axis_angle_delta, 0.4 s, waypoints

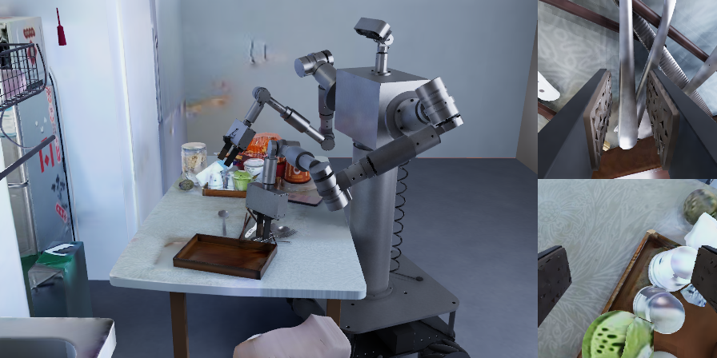R 372 -440 154, 56 0 -83, 1 -100 0, 78. L 371 5 29, 13 5 -99, -42 91 -1, 21. Camera 936 1614 847, -32 -88 -34, -94 34 0

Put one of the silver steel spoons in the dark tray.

right position: 0.0 -0.1 0.1; rotation: 0.43 -0.78 0.46 0.1
left position: 0.0 0.0 -0.1; rotation: -0.15 -0.38 0.91 0.2; gripper: 0.5
